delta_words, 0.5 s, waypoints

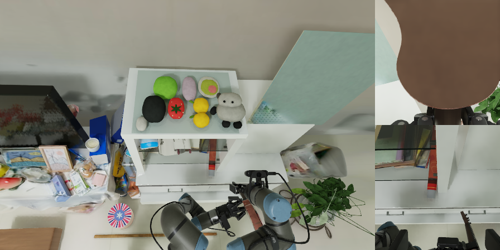R 322 929 243, -2 87 48, 100 0 3, 88. L 415 1158 202, 89 -33 31, 44 51 -74, 33. Camera 1774, 7 86 50, 100 -8 0

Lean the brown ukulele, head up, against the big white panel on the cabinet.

L left 68 up 80 near 52 tipaway 25 cw 12 tipright 20 close 32
